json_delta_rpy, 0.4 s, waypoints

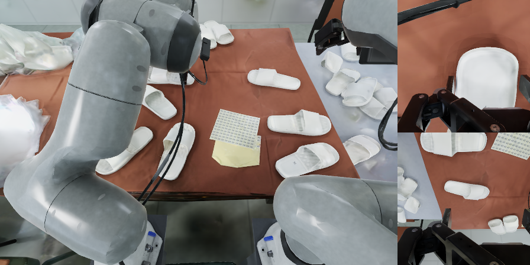R 352 -287 399, 49 1 -87, 0 100 1, 87. L 702 120 21, 1 9 -100, -100 4 0, 84. Camera -111 12 710, 58 4 -81, 4 -100 -2

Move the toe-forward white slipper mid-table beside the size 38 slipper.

{"left": {"position": {"x": -71.5, "y": 23.8, "z": 46.7}, "rotation": {"roll": -1.7, "pitch": 0.5, "yaw": -15.3}, "grip": 1.00}}
